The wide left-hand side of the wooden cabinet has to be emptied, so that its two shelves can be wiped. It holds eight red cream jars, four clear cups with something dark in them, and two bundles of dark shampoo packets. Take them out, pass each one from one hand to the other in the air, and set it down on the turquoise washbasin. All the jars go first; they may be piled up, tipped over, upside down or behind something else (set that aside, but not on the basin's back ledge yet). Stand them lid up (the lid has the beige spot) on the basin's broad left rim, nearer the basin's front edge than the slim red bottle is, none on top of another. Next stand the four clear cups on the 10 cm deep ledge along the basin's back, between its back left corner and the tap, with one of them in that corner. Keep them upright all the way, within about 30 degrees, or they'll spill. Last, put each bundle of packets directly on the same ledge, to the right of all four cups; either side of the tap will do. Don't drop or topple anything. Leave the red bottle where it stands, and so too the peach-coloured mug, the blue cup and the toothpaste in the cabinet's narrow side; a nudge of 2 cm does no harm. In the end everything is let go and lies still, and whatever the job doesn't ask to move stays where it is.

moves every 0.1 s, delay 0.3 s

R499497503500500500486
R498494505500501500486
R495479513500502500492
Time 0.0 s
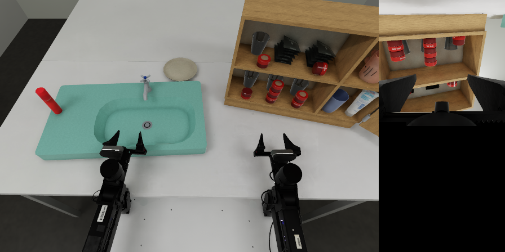C557 R587682360500491600400497500088 L440681363511494599401508511088

R494467519501503500500
R491453529502505499500
R488446537501506499500
R487440541501507500500
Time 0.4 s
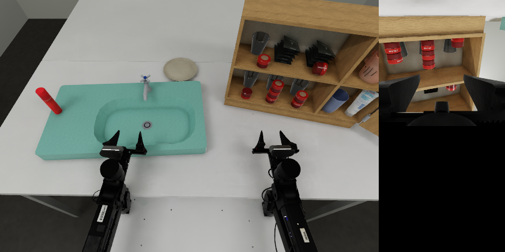C557 R585680364500496600400497500074 L440681363511494599401508511088

R487441542500507500500
R487445542498507500500
R486448542497506499500
R488457542497506499500
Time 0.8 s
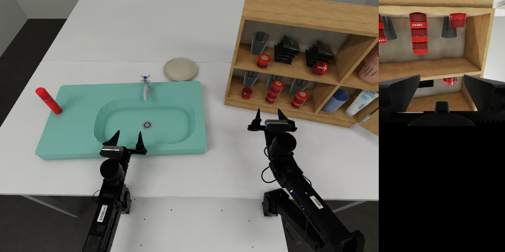C557 R579660379506496600400498506074 L440681363511494599401508511088

R490464543496505499500
R495480535497503499500
R499492526
R500500514
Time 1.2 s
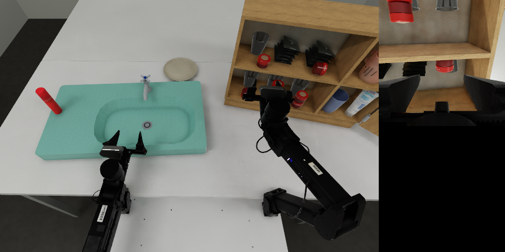C557 R574640395514498599401498514074 L440681363511494599401508511088

R499500506
R499499502
R499499501
R498499501
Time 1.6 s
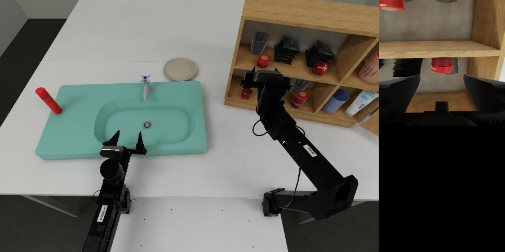C557 R574636404516500599401499516074 L440681363511494599401508511088

R498500501
R498500501
hold
hold
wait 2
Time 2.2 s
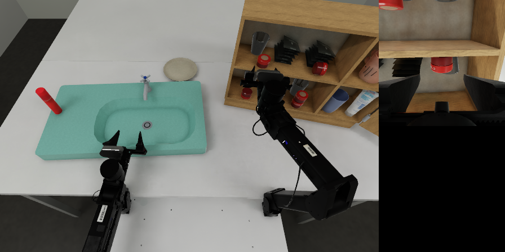C557 R574636404516500599401499516074 L440681363511494599401508511088

R502501510 L500492500
R504502519 L500483500
R505502527 L507465500498503501480
R506500530 L514449499497506501480
R505498525 L532451499490513504489
R503499518 L546460500482518507500
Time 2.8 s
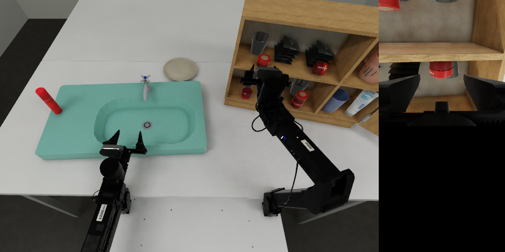C557 R574637407516501599401500516074 L441681363511497599401508511088

R502497509501501500460 L554466500478522509500
R502498503500501500460 L554469500477522509500
R502498501500501500474 L556471499477523508500
R501500501500500500489 L556472497478523507500
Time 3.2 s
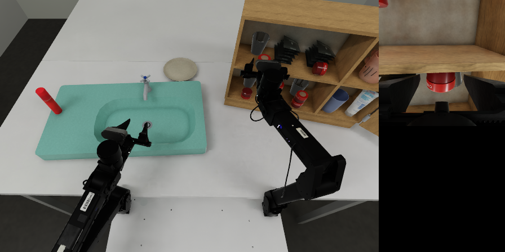C557 R575637417515501599401500515068 L455662363531514594405506530069

R500495495500500500489 L552473497479522507500
R500490490501500500489 L549474496480521507500
R496490472 L542478496482519506500
R493491457 L538480496484517505500
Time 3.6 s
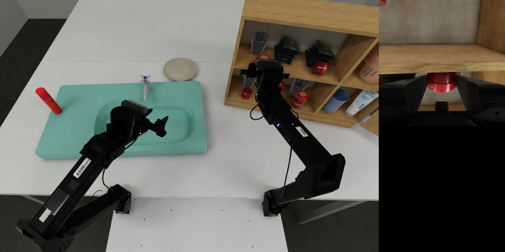C557 R575637418516501599401500516046 L474652364551541576415508552069

R486495450502498498490 L525486496489512504500
R481499451502495495490 L516490496494509502500
R468505456504487487490 L507493497498505501500
R459508461506481482490 L504494499
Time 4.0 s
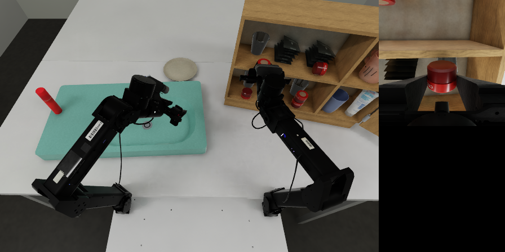C557 R573635409514502599401500514046 L492644364562561549429517568069

R452508466507476479490 L502495500
R450505468509474479490 L502495501
R449505469509474478490 L502494501
R449507469509474478490 L502495501
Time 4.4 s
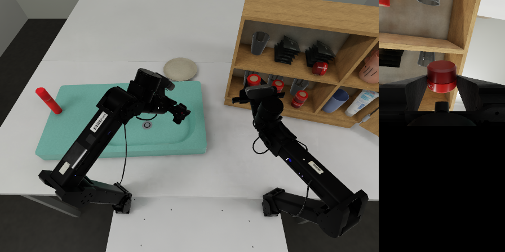C557 R559638390495498600402517495046 L495643363563566541433520572069

R450507468509474479490 L501498501
R450508468509474479490
R449509469508474479490
R447512471508474478490
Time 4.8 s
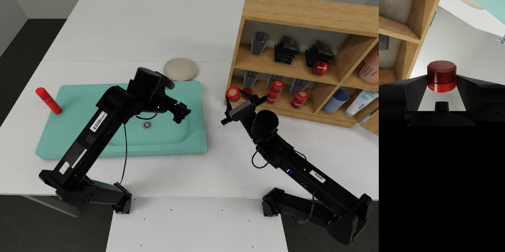C557 R539643379460497592418545466046 L496641363564565541434519572069

R448510483507478482490
R449507494506483486490
R464502505504491493490
R477497509503496498490
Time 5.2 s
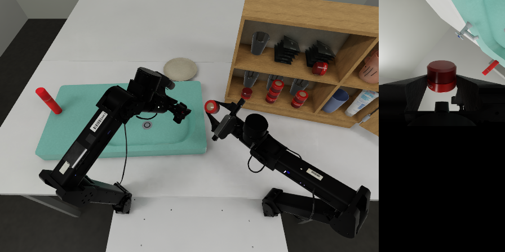C557 R518648369431505573449567447046 L496641363564565541434519573069

R491493508
R497491503502500503490
R500491500502500503490
R500491500502500503490
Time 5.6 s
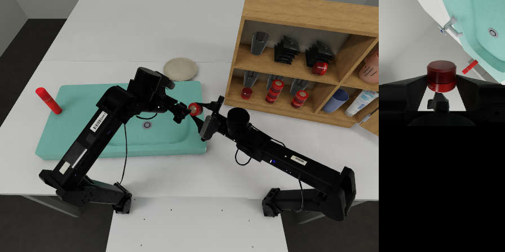C557 R505651371424512564464574443046 L496641363564565541434519573069

R500492500502500503490
R500493500502500503490
R500495500
R500498500
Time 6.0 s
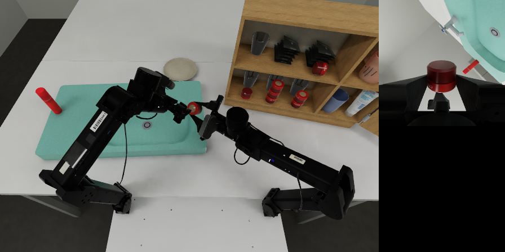C557 R505651371424511564463574444046 L496641363564565541434519573069

hold
hold
hold
hold
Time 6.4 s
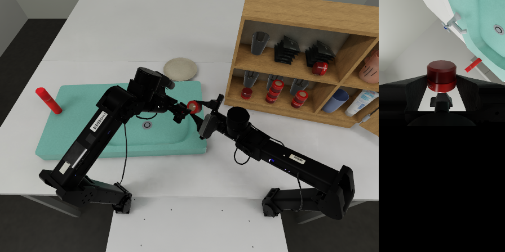C557 R505649371424509565461574445046 L496641363564565541434519573069

hold
L506506504
L512512509
L519519514
L522522516
L518517513
L512510510
L506503505501499498466
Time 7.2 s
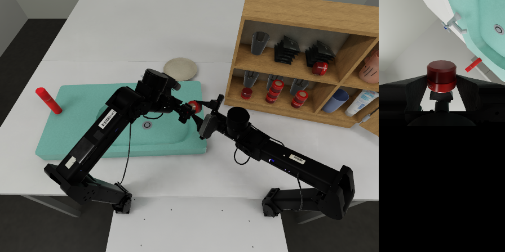C557 R505649371424509565461574445046 L501647366564565540435519573069

L503501502500499499466
L501500500500499500479
L500500500500499500487
R500499500500500499524 L500500500500499500487
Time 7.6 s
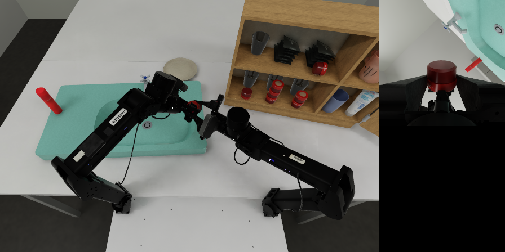C557 R505649371424509565461574445046 L505651369565565541435519573052

R500500500500500499524 L500499500500499500487
R507500494500500499516 L495494497
R514502488 L490489493
R529509494494506502505 L472485492498494498490
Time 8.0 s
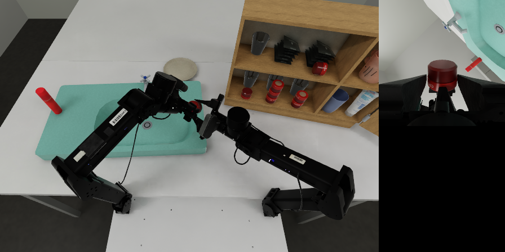C557 R505648371424508564461574445060 L505651370564565541434520573048

R540518503489511504505 L457485493496489497490
R544529524483519508500 L444496499492480495490
R543535540480523512500 L440509504488475494490
R546540546479526515500 L437516508486471494490
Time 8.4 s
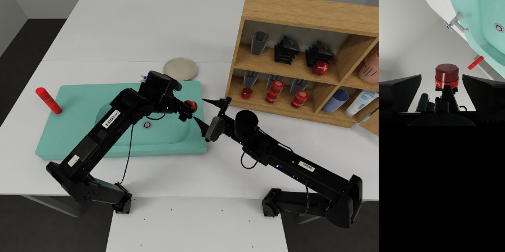C557 R512648368426507567457572445072 L498648368563565543431521569048

R548537543481527518500 L437517509486470493490
R551535538483528520500 L437517509486470493490
R554535535485528520500 L437517510486470493490
R558535530487528521500 L438516509486471493490
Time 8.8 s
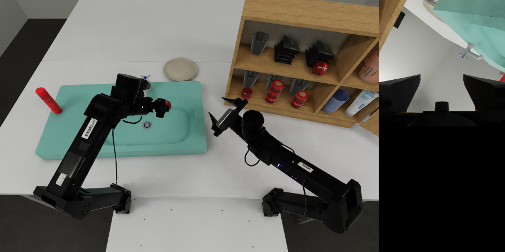C557 R530661382447515584431550448073 L474650370550568554414534538048

R560535525489529521500 L438517509486471493490
R556532524491527520500 L438517508486470492490
R552529524493525519500 L438515508487470493490
R535521522496516513500 L438515509488470493490
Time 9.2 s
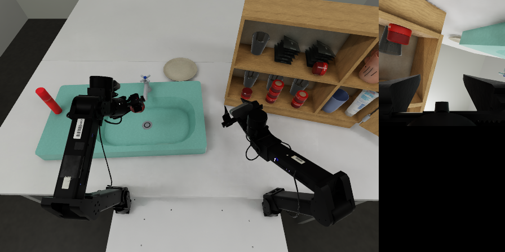C557 R552675395476522595407522471073 L449657374533575558410544494048

R520513520498509507500 L438516509488470493490
R507504512500503503500 L436516508487469493490
R502501505 L436515508487469494490
R499502501 L437516507486469494490
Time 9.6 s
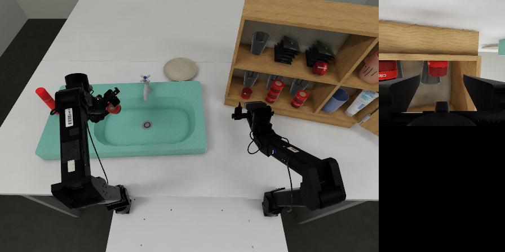C557 R569685403498527596400501497073 L424664378517582554425547452048

R500503500 L437517507486469494490
R500503500 L437518506486469493490
R500503500 L438518505486469493490
R500503500 L445520504486472493490
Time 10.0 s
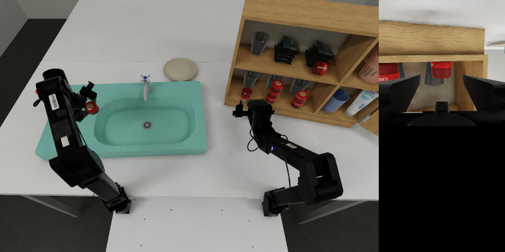C557 R570685405499525597400499499073 L400670383503590544455541420048

R500503500 L451523502486474493490
R500502500 L471528499488483494490
L486534496490491495490
L498527496493497496490
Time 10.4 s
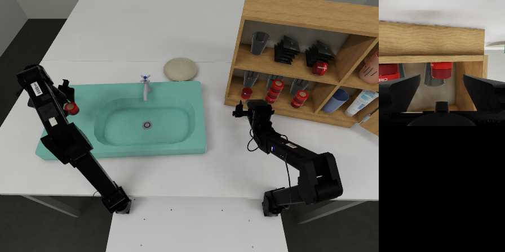C557 R570685405499526597400499499073 L376676387497596529491529405048

L499520498495498497490
L499511498497499499490
L499506497
L500503496
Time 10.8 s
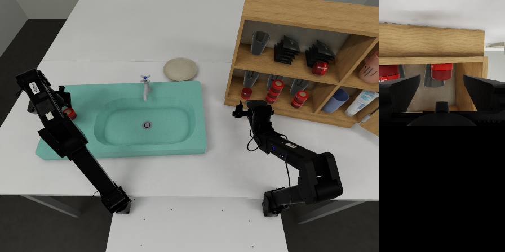C557 R570685405499526596400499499073 L371686387500598519503519402048

L500502496
L500502496
L500501496
L500501496
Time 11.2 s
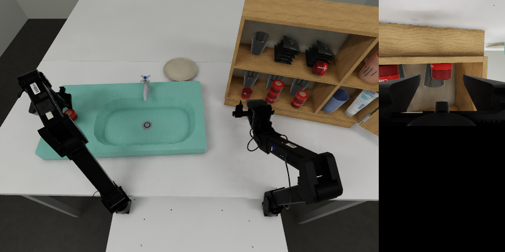C557 R570685405499526596400499499073 L371688388501598519504519402048

L500501497
hold
hold
hold
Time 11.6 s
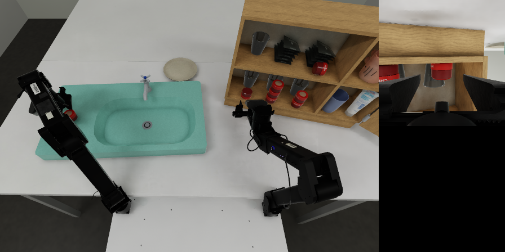C557 R570685405499526596400499499073 L371688387500598518504518402048

hold
R500500509 L500500500500500500514
R499501519 L500500500500500500514
R499500527 L500500500500500500510
R499499531
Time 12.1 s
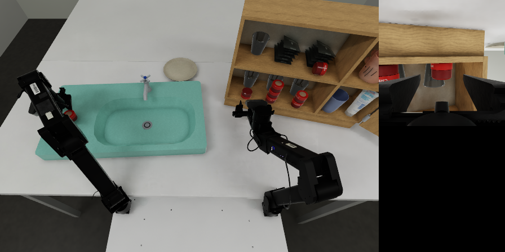C557 R570685406499526596400499499073 L371689387500599517504517402050

R499498525 L500492500501500501500
R499499518 L500484499502500502500
R499499509501500500461 L509472497507504504507
R500499504501500500461 L518466495511508506508
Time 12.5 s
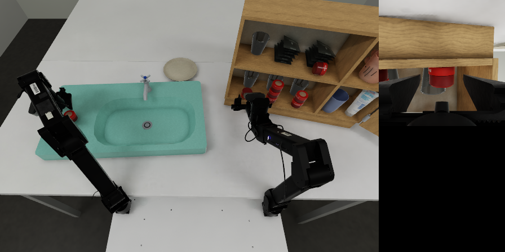C557 R570686416499527596400499499073 L371688387500599517504517402061

R500498501501500500474 L532469496517514508505
R500498501501500500488 L541478498520518509500
R499493496501500500488 L547483498522522510500
R499488490501500500488 L550483499524524511500
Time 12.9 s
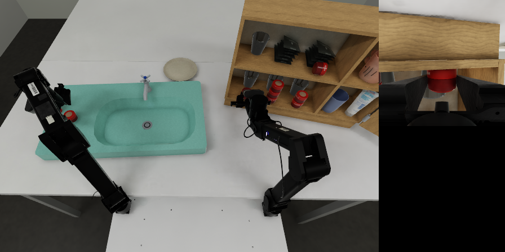C557 R570686419499527596400499499047 L375679384496596526497526404067

R498489471 L552483498525525511500
R497492456 L554482498526526511500
R490492450499499505490 L554481498526526512500
R484488451497498511490 L555480497526526512500
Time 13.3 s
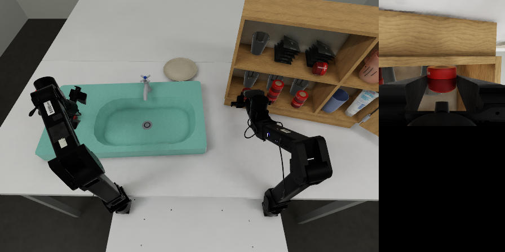C557 R569685416498527596400499498047 L394673380496586551469548418068

R473481457494495521490 L555480496526526511500
R467479463491493529490 L556480495526526511500
R462478468490492533490 L557479494526526511500
R460476471489491534490 L558479493526525511500
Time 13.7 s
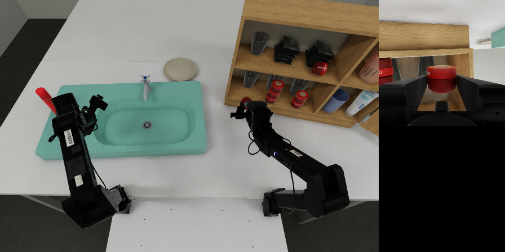C557 R564680398492529595401490495047 L415669377506567574440562450068

R460475472489491534490 L558479492526525511500
R460473472489492535490 L557478491526525511500
R460472472490492535490 L557477491527525511500
R460471473490492535490 L557478490527525510500
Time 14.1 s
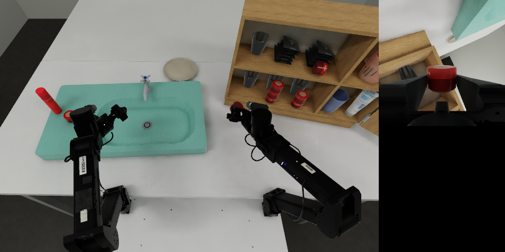C557 R550673386469533589413452488047 L437664373525544586422562491068

R460470473490491535490 L556478489527524510500
R460468474490491535490 L556477488527524510500
R460465475491492536490 L556477487527524510500
R459464476491492536490 L556478487527524510500
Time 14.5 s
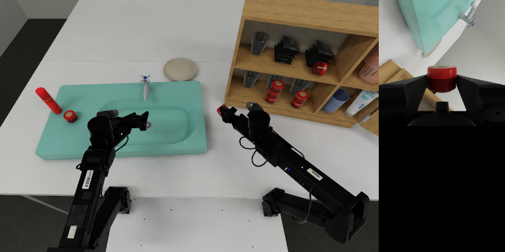C557 R534665376447527580442419489047 L458659369550523584419548535068

R456468487493493532490 L553480487526523509500
R454473499493495527490 L550481487525521508500
R466480508497498517490 L537484488519516506500
R479484512500500510490 L525486491514512504500
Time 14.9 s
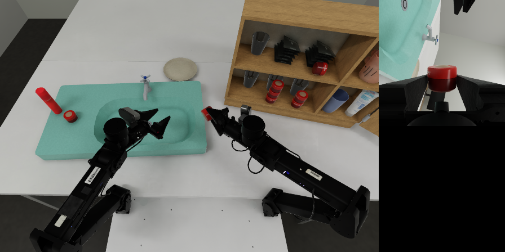C557 R516656366429511569481402497047 L480653365572508569431522569068

R493489509502501505490 L512488494509507501500
R499491503502501503490 L506491495505504499500
R501491500 L503493496503502499500
R501492500 L502494496
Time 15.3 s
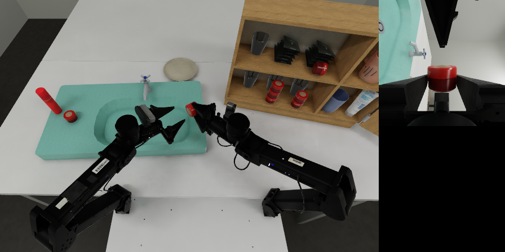C557 R504652369425503566499400502047 L492650362583503556444502583068

R501493500 L502494497
R501493500 L501494497
R501494500 L501495498
R501496499 L501497498
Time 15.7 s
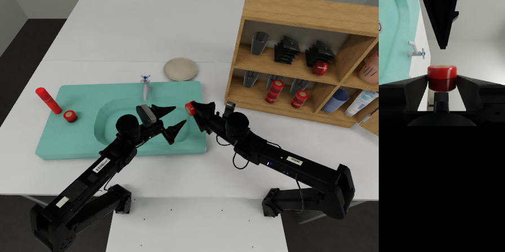C557 R504652369425502567499400502047 L493650362584502555445500584068

R500498499 L501498499
hold
hold
hold
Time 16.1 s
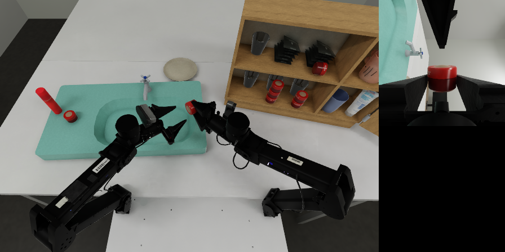C557 R504650369426500567501400501047 L493649361584501554446500584068

hold
L507499505
L515499511
L521499517
L524498519
L519498515
